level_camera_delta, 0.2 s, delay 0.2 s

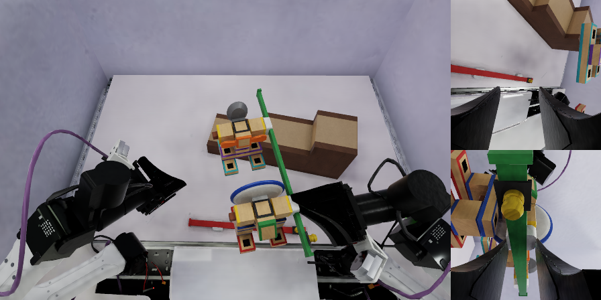R 121 477 164, -98 -2 -20, 4 -100 -7, 30. L -131 581 242, 46 57 68, 64 -75 19, 45. Camera 836, -2 86 51, 100 2 0

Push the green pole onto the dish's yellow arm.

R496515509495502496470 L541467528505522466499
